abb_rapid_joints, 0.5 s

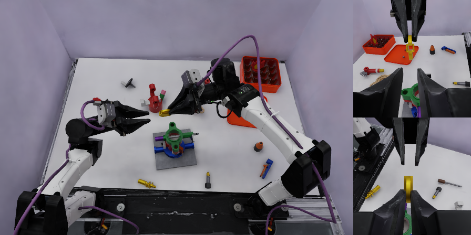R joints 32 88 81 -20 -69 -31, 241 27 330, -22 96 -17, 96 24 12, 6. L joints -8 60 28 65 68 -23, 225 109 313, 19 -96 19, -97 -22 -14, 19. Camera -166 15 965, 51 0 -86, 0 -100 0
T_ROB_R: MoveAbsJ [31.6,87.9,81.1,-19.6,-68.7,-31.2], vmax, fine, tool0;
T_ROB_R: g_MoveTo 5.6;
T_ROB_L: MoveAbsJ [-8.0,60.2,27.6,64.7,67.6,-22.6], vmax, fine, tool0;
T_ROB_L: g_MoveTo 19.1;

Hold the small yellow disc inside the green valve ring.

T_ROB_R: g_MoveTo 0.0;
T_ROB_L: MoveAbsJ [-9.5,44.4,19.8,47.6,58.7,-15.4], vmax, fine, tool0;
T_ROB_L: g_MoveTo 31.9;
